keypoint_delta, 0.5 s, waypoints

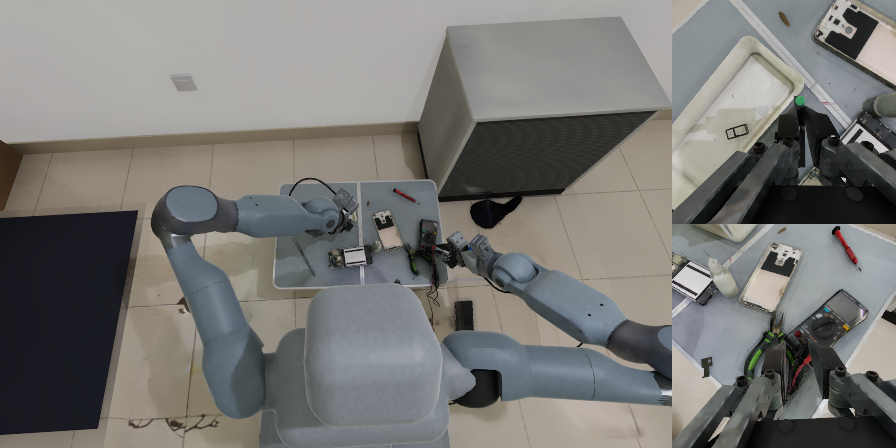R 313 1092 390, -42 77 48, 76 0 65, 22. L 31 1118 498, 27 90 33, 76 1 -65, 8. Camera 1202, -1 92 40, 100 1 0

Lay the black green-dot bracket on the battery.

R500500500503500503497500497 L529540417502499493519499487
